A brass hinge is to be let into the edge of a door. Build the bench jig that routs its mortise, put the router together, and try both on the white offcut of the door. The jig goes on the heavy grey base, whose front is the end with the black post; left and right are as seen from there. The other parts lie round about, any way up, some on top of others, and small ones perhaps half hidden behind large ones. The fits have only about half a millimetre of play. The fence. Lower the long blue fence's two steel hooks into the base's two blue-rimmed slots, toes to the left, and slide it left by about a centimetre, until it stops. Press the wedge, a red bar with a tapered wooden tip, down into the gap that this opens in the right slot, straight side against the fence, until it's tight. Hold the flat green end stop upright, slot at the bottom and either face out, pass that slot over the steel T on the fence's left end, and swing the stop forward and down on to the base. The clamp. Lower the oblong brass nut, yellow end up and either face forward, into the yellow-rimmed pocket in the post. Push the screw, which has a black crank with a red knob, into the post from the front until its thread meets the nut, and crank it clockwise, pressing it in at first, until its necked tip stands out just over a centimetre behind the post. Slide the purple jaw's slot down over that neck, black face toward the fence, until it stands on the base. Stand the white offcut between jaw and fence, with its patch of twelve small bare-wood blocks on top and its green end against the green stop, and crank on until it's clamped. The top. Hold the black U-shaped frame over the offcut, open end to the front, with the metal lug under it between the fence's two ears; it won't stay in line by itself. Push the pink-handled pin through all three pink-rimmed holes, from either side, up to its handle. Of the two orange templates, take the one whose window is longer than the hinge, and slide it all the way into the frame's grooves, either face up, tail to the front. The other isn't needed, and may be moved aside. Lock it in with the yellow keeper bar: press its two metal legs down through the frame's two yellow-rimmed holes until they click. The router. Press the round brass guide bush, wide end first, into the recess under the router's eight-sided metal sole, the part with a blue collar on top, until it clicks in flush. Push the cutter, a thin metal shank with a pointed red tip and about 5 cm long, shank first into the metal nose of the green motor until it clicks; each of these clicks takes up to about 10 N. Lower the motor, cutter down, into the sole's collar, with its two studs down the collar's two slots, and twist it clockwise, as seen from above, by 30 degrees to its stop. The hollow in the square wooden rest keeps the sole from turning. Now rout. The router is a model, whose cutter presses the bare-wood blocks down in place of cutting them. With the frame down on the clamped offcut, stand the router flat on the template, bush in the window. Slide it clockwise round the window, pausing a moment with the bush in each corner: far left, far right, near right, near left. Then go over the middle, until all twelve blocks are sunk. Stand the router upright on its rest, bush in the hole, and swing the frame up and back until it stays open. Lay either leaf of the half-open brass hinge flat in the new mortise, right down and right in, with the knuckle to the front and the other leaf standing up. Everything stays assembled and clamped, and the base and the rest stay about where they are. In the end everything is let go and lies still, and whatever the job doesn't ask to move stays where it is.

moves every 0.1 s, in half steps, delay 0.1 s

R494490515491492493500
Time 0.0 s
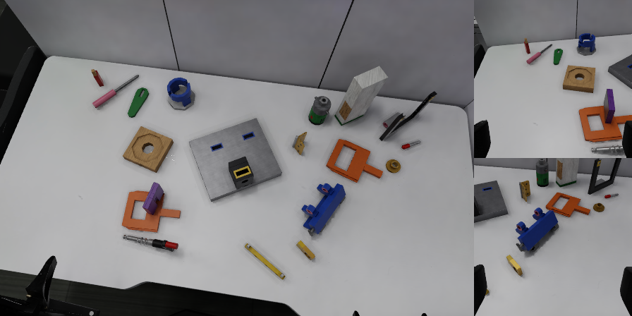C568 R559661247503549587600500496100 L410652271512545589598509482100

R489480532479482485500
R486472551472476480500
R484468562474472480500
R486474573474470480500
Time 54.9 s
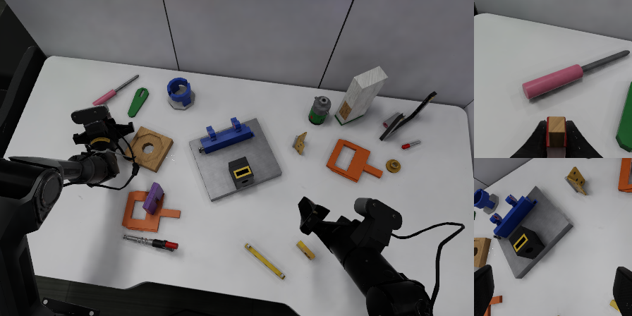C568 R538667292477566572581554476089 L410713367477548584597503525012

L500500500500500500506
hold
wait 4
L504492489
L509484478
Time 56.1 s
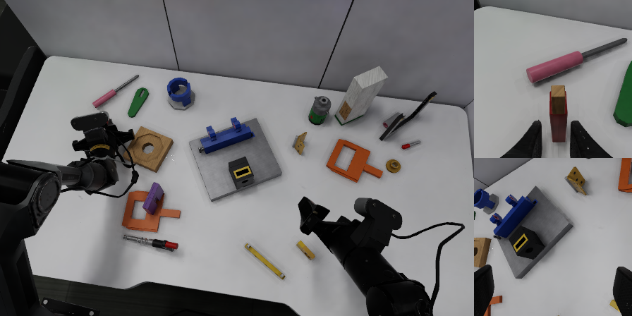C568 R538667292477566572581554476089 L411713362477550583597504525020

L510486484504494497519
L510490484504494497510
L510490484504494497500
L508490487506494499500
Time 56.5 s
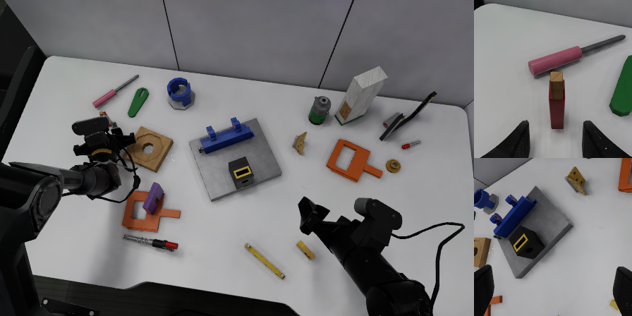C568 R538667292477566572581554476089 L412713359475551583596504527039

L508490487506494499500
L508490487506496499500
L507490491
L506490497
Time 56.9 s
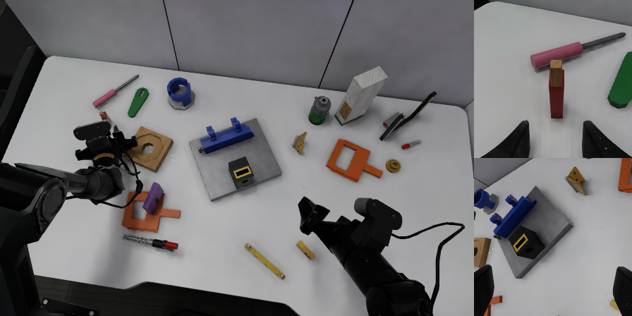C568 R538667292477566572581554476089 L413713356473550583596503529039

L504488501
L502488502
L502488502
L502488502
L502488502
L502492502
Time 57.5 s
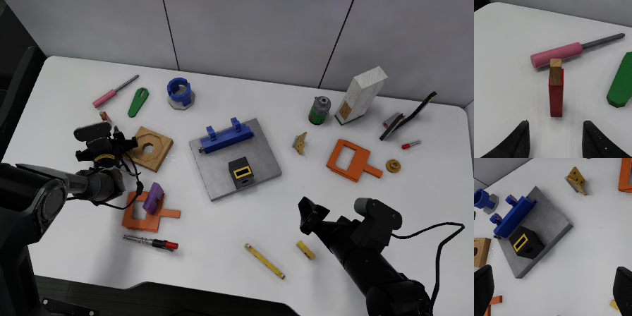C568 R538667292477566572581554476089 L413713356473549583596503529039

L502496500
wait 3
L494508513
L490514524500502500500
L492514526
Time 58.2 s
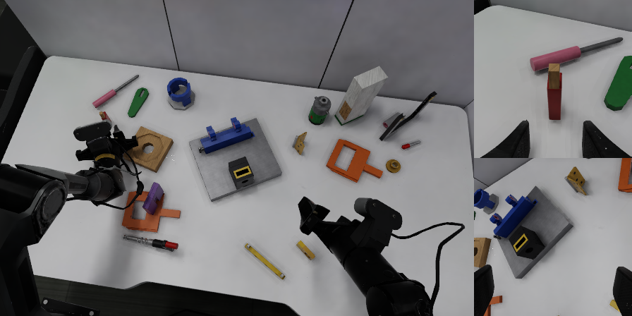C568 R538667292477566572581554476089 L413712357473548584596502530039

L490520526
L494522523498504500500
L495522521
L495524519496504499500
